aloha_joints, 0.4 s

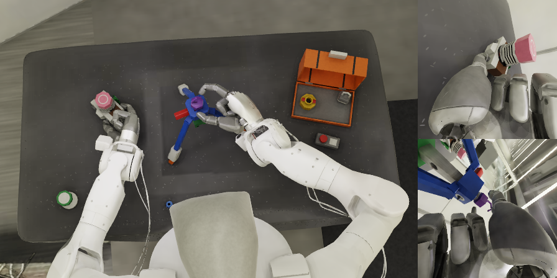R joints 58 -46 14 101 -63 -31 -1, 498 5 245, 21 95 -24, -98 20 -8, 49, tips -53 -68 198, -49 -125 197, -23 -77 97, -4 -81 91, 15 -88 82. L joints 23 -35 55 84 127 10 12, 560 284 43, 72 61 -32, 65 -76 2, 60, tips -51 64 200, -50 137 200, -21 75 100, -1 76 94, 18 83 84. Camera 75 26 1538, 24 -2 -97, -10 -100 0
[0.399, -0.603, 0.957, 1.472, 2.224, 0.171, 0.203, 0.60, -0.051, 0.064, 0.200, -0.050, 0.137, 0.200, -0.021, 0.075, 0.100, -0.001, 0.076, 0.094, 0.018, 0.083, 0.084, 1.005, -0.808, 0.240, 1.763, -1.098, -0.536, -0.025, 0.51, -0.053, -0.068, 0.198, -0.049, -0.125, 0.197, -0.023, -0.077, 0.097, -0.004, -0.081, 0.091, 0.015, -0.088, 0.082]

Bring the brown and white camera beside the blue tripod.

[0.381, -0.637, 0.966, 1.546, 2.223, 0.184, 0.220, 0.44, -0.051, 0.064, 0.200, -0.050, 0.136, 0.200, -0.021, 0.075, 0.100, -0.001, 0.076, 0.094, 0.018, 0.083, 0.084, 1.010, -0.851, 0.253, 1.798, -1.082, -0.523, -0.027, 0.54, -0.053, -0.069, 0.198, -0.049, -0.124, 0.197, -0.023, -0.077, 0.097, -0.004, -0.081, 0.091, 0.015, -0.088, 0.082]
